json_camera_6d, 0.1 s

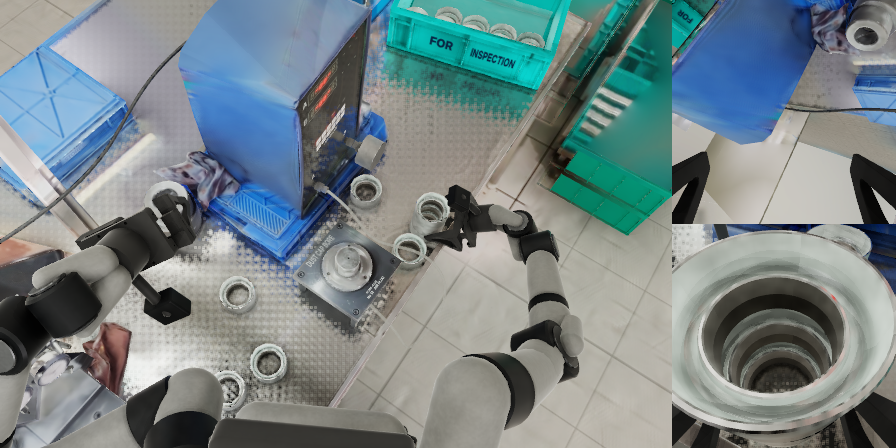R 206 -2 1213, -86 8 51, 17 -89 43, 69. L -239 -8 747, 9 -42 90, -88 38 27, 89. Camera 1115, 1 -44 -90
{"right": {"position": [0.206, -0.002, 1.213], "rotation": [-0.486, -0.458, -0.745, 0.173, -0.885, 0.431], "gripper": 0.069}, "left": {"position": [-0.239, -0.008, 0.747], "rotation": [0.460, 0.820, 0.339, -0.883, 0.383, 0.271], "gripper": 0.089}}

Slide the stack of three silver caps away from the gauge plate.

{"right": {"position": [0.210, -0.008, 1.218], "rotation": [-0.487, -0.485, -0.727, 0.225, -0.873, 0.433], "gripper": 0.028}, "left": {"position": [-0.239, -0.008, 0.747], "rotation": [0.460, 0.820, 0.339, -0.883, 0.383, 0.271], "gripper": 0.089}}
